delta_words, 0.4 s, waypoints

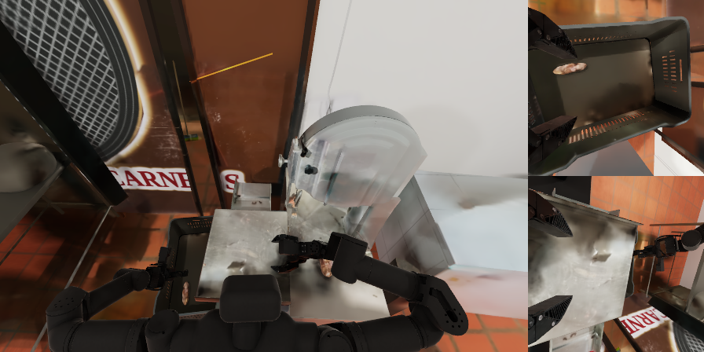R 37 886 379, -64 73 23, 5 -26 96, 91. L -448 1244 429, 15 90 40, 99 -11 -11, 91. Camera 1602, 0 74 67, 100 0 0

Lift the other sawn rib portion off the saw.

R tipaway 0 open 1 L right 20 up 105 away 22 tipaway 1 cw 7 tipright 7 open 10
